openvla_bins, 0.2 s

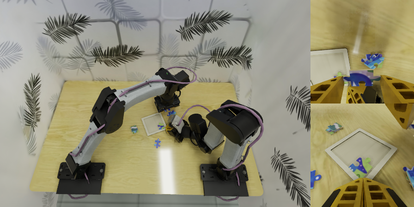R 62 121 903, -79 -10 60, 43 -79 43, 0. L 57 23 892, 5 44 89, 94 -32 10, 48. Camera 866, 0 -48 -88

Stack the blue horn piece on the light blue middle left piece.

128 128 128 127 128 128 0 140 127 131 128 127 128 116
